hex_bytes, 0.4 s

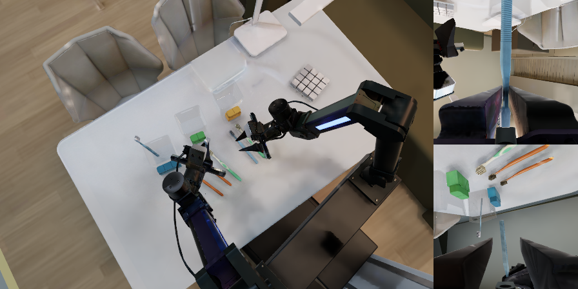R 85 840 180, -84 45 -31, 26 -17 -95, 36. L -32 748 160, 31 29 90, -95 3 31, 6. Camera 1032, 0 98 21, 100 0 0

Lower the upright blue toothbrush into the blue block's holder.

9F47617A298FA4EA4C9337FBAA17E65FE85C74EFFF
